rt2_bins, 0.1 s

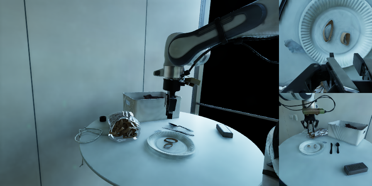R 398 -35 148, 2 0 -100, -73 68 -2, 39. Camera 23 467 343, 75 -64 -16, -65 -76 4

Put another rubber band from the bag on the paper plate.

0 128 128 128 128 128 129 146
